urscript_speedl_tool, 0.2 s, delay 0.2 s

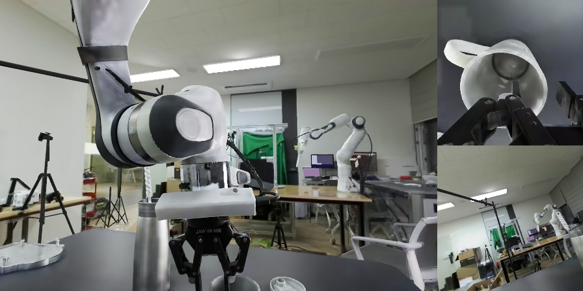R -10 216 380, 7 100 0, -99 7 8, 45. Camera 333, 0 -8 100, 100 0 0

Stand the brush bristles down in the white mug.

speedl(in_tool([-0.096, 0.079, -0.191, 0.03, 0.04, -0.31]), a=5)
rq_move(128)
